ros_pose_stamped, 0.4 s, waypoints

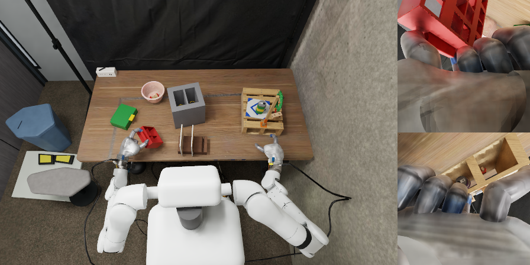R 387 -424 90, 72 44 -53, -45 88 12, 95, tips -57 -118 216, -67 -232 217, -19 -163 137, 1 -167 131, 22 -172 125. L 426 269 152, 53 -79 -31, 85 51 15, 54, tips -47 132 216, -49 207 218, -11 152 136, 10 155 132, 31 158 127. Camera -188 -30 1350, 46 -1 -89, -4 -100 -1
right_pose: {position: {x: 0.3873, y: -0.4239, z: 0.0896}, orientation: {x: -0.179, y: 0.857, z: 0.163, w: 0.455}}
right_gripper: {position: 0.0950}
right_thumb: {thumb_x: -0.0573, thumb_y: -0.1183, thumb_z: 0.2162}
right_index: {index_x: -0.0674, index_y: -0.2318, index_z: 0.2170}
right_middle: {middle_x: -0.0186, middle_y: -0.1632, middle_z: 0.1366}
right_ring: {ring_x: 0.0015, ring_y: -0.1672, ring_z: 0.1310}
right_little: {little_x: 0.0218, little_y: -0.1716, little_z: 0.1253}
left_pose: {position: {x: 0.4265, y: 0.2693, z: 0.1516}, orientation: {x: 0.437, y: 0.682, z: -0.236, w: 0.537}}
left_gripper: {position: 0.0536}
left_thumb: {thumb_x: -0.0475, thumb_y: 0.1319, thumb_z: 0.2161}
left_index: {index_x: -0.0494, index_y: 0.2072, index_z: 0.2184}
left_middle: {middle_x: -0.0107, middle_y: 0.1521, middle_z: 0.1365}
left_ring: {ring_x: 0.0097, ring_y: 0.1549, ring_z: 0.1316}
left_little: {little_x: 0.0307, little_y: 0.1578, little_z: 0.1265}

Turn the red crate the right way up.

right_pose: {position: {x: 0.3873, y: -0.4239, z: 0.0897}, orientation: {x: -0.178, y: 0.857, z: 0.164, w: 0.454}}
right_thumb: {thumb_x: -0.0572, thumb_y: -0.1184, thumb_z: 0.2162}
right_index: {index_x: -0.0674, index_y: -0.2319, index_z: 0.2169}
right_ring: {ring_x: 0.0015, ring_y: -0.1673, ring_z: 0.1309}
left_pose: {position: {x: 0.4300, y: 0.2389, z: 0.1265}, orientation: {x: 0.350, y: 0.669, z: -0.299, w: 0.583}}
left_gripper: {position: 0.0100}
